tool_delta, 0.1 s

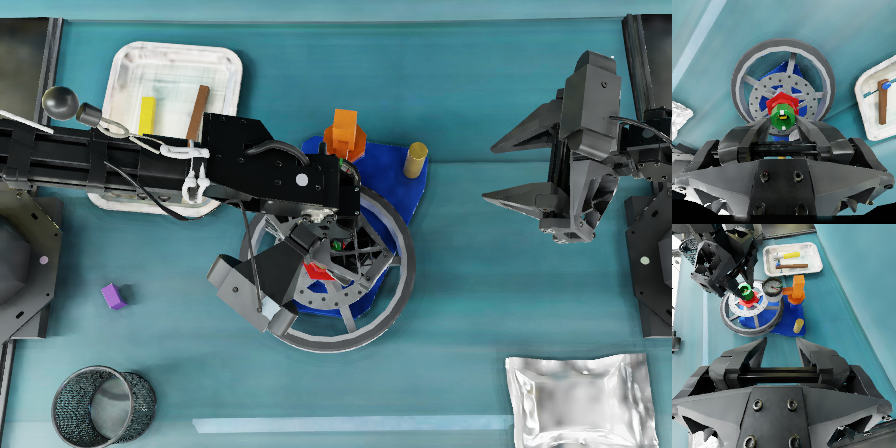R 170 595 232, -73 67 16, 22 0 98, 51. L -16 664 164, -1 100 0, -79 -1 62, 39. Camera 775, -1 96 28, 100 1 0

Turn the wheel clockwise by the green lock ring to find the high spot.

R500500500500500500501 L501501497501500506501
